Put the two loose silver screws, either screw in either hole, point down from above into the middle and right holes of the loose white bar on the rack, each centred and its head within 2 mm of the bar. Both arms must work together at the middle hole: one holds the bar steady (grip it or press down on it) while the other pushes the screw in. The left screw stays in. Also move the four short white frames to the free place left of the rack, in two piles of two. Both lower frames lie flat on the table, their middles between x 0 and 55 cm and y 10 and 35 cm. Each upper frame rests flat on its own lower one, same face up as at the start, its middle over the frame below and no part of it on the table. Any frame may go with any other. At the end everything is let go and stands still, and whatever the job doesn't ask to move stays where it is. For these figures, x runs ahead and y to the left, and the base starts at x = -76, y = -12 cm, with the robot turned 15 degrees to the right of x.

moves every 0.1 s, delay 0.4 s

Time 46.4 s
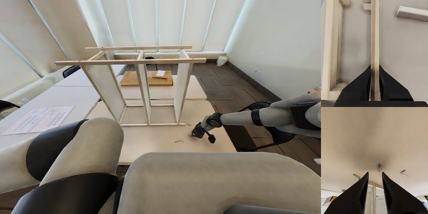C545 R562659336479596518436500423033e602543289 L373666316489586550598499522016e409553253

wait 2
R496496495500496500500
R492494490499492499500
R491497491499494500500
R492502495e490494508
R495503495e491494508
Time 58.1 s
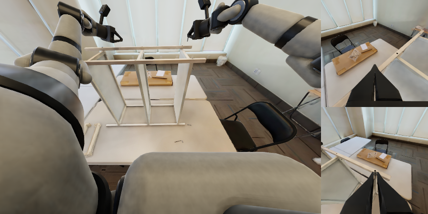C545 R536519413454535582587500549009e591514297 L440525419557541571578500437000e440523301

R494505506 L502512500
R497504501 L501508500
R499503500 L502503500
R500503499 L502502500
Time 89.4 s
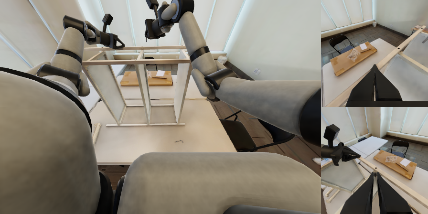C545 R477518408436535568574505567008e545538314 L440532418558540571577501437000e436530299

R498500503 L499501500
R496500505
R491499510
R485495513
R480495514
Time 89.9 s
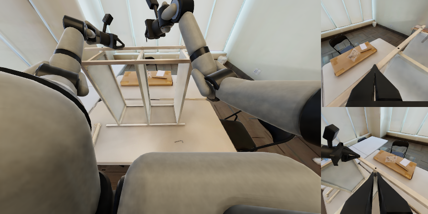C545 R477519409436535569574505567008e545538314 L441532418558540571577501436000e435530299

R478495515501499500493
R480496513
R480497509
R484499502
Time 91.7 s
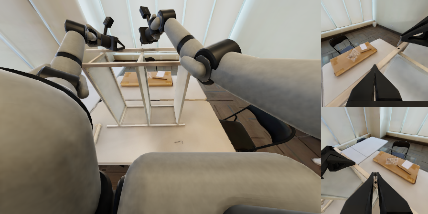C545 R471529419437535570576505565008e535523307 L444538417559539571577500436000e437534298

L499497500
L500497500
L500497500
L500497500
R502499497 L500497500
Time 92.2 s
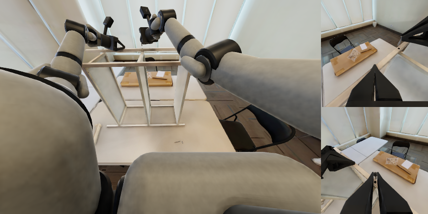C545 R471529419437535570576506565008e535523307 L444538417559540571577500436000e437534298

R503499493 L500497500
R505502497 L501498500
R507507503 L501498500
R504508503 L501498500
R501506501 L501498500
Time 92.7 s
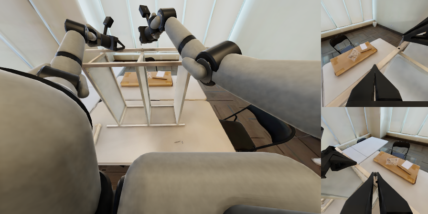C545 R470527417437534569575505566008e537525308 L444538417559540571577501436000e437534298

R500507501 L501498500
R501505501 L501498500
R500505500 L501498500
R501506500
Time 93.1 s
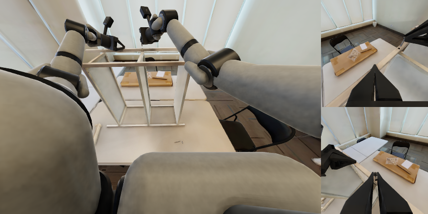C545 R471529417437535570575505565008e539528309 L444538417559540571577500436000e437534298

R501504501
R501503502 L500499500
R501502501
R501502501 L500500500
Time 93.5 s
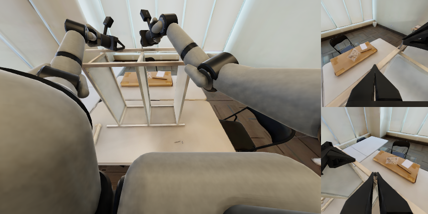C545 R471531417437535570575505565008e540531310 L444538417559540571577500436000e437534298

hold
hold
hold
hold
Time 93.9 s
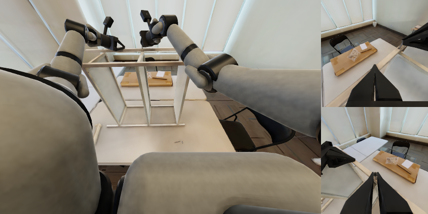C545 R472532417437534570576505565008e541531310 L444538417559540571577501436000e437534298

L500500500
hold
hold
hold
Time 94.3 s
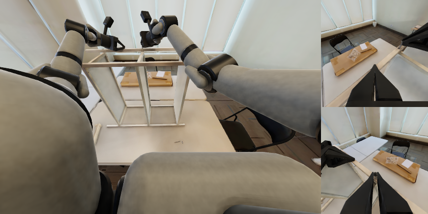C545 R472532417437535570576505565008e541531310 L444538417559540571577501436000e437534298

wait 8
L500499500
hold
L500498500
L500498500
L499498500
L499498500
L499497500
L499497500
L499497500
L499497500
L499497500
L499496500
L500496500
L500497500
R499502500 L500497500
R500505500 L500497500
R500504500 L500498500
R500505499 L501498500
R501504500 L500499500
R501503500
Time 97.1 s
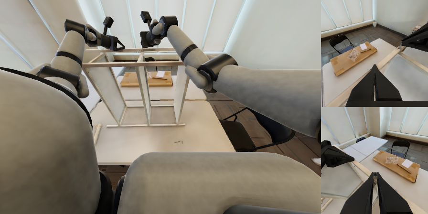C545 R472533417437535570576505565008e541532310 L444538417559540571577500436000e437534298

R502504500
R501503500 L501500500
R501502501500501500514
R501501500500501500513
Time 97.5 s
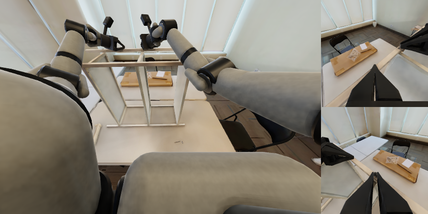C545 R471536417437535570575505565008e541534310 L444538417559540571577500436000e437534298

R501499500500500500510 L501501500
hold
L500502500
hold
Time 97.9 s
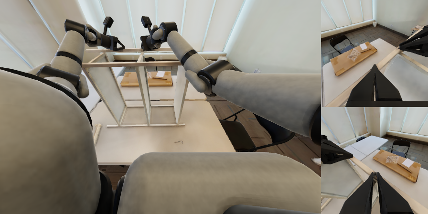C545 R472537417437535570576505565014e542535310 L444538417559540571577500436000e437534298

R500497502497500498500
R499494503494500495500
R499494502494501494500
R493493497498500496481e477480490
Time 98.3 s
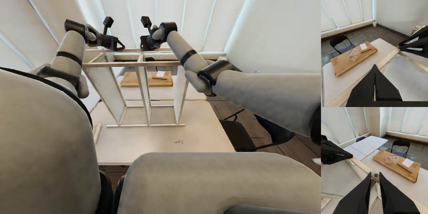C545 R472537417437535570576505565019e541534310 L444538417559540571577501436000e437534298

R491496496500499499481
R494502497499498499494
R496501497
R496499498
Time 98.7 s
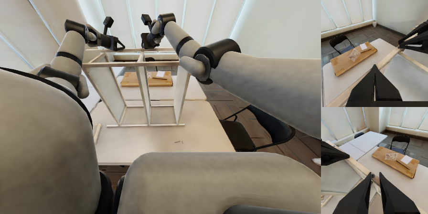C545 R473535419441542569577505564013e534523307 L444538417559540571577501436000e437534298

R496498498
R497501499 L500501500
R498504499 L500501500
R500505499 L500500500
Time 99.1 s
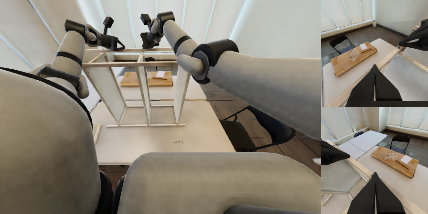C545 R473536419441543568577504564000e532522306 L444538417559540571577501436000e437534298

R502506500
R510505504
R510507503
R510508503e508498501
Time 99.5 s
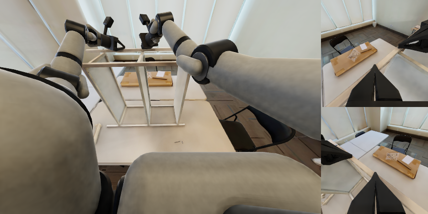C545 R470537417439543566575505566000e532522306 L444538417559540571577501436000e437534298

R500500500500500500500
R500500500500500500500
L500499500
L499498500
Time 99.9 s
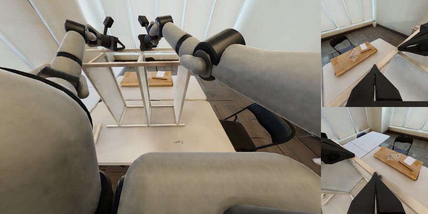C545 R469537417438541567574505567000e533519305 L444538417559540571577501436000e437534298

L499498500
R502501501 L499497500
L499497500
L499497500
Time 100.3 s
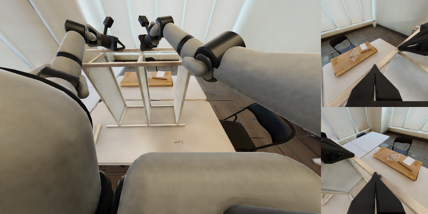C545 R469537417438541567574504567000e535520306 L444538417559539571577501436000e437534298

R501495500 L499492500
R501491500 L499488500
R504478496500500500515 L496475496500500501515
R505466492501499500515 L494461492500501501515
R513457487502500500540 L491452486502501501540
R521460484501501500536e541498506 L489447481504501501536
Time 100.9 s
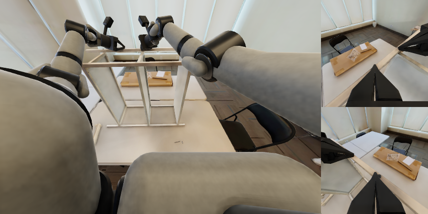C545 R470537417439542567575504566000e535519306 L444538417559539571577500436000e438533298

R525467491502503500533e543513513 L490459483503501501534
R524479495501502501516e533512510 L492471488502501501517
R515500499498501499507 L500480494502501500507
R503502500 L505483498
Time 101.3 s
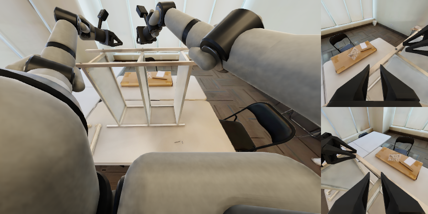C545 R469527411437543565573505568035e537513304 L440530414559542570577498436034e437528297

R497497498 L505485499
R496496497 L504485499
R496496498 L504485499
R497497498 L505485499
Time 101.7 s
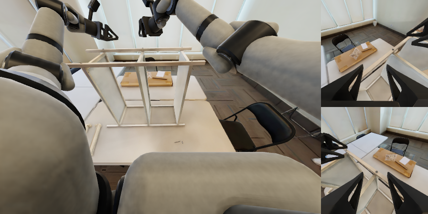C545 R478521410439542568576505565060e548516307 L436524410558542570577499437059e435526294

R496497498 L504488499
R499498499 L502492499
R499498499 L500496500
R499498499 L500497500
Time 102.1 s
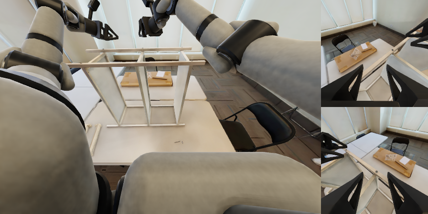C545 R477521410439542567576505565060e547516307 L437523410558541570577499436059e435526294

L500497500
hold
hold
hold
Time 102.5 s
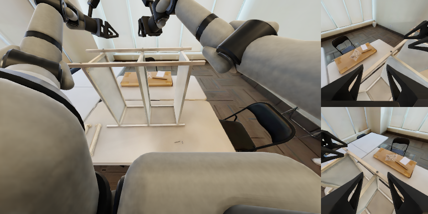C545 R477520410439542567575505566060e547516306 L438521410559541570577500436059e435525294

hold
hold
hold
hold
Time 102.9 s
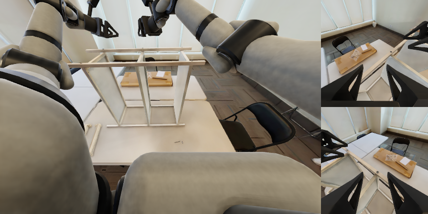C545 R477520410439542567575504566060e547516306 L438521410559540570577500436059e435525294

hold
hold
hold
hold
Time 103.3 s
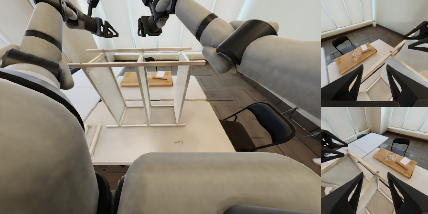C545 R477520410439542567575504566060e547516306 L438521410559540570577500436059e435525294

hold
hold
hold
hold
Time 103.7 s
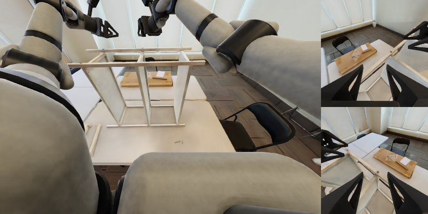C545 R477520410439542567575504566060e547516306 L438521410559540570577500436059e435525294

done
